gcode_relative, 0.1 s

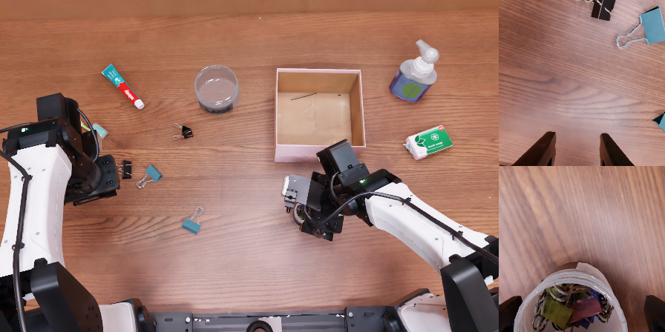R 229 -92 40, 8 36 -93, 97 -25 -1, 78. L 252 310 132, -2 -1 -100, 26 -96 0, 29. Camera 25 32 908, 33 0 -94, -3 -100 -1

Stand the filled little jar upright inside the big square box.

T1 G91 G1 X-0.3 Y-0.5 Z-0.3 A0.0 B0.0 C0.0 S71.9
T2 G91 G1 X0.0 Y0.0 Z0.0 A0.0 B0.0 C0.0 S28.1
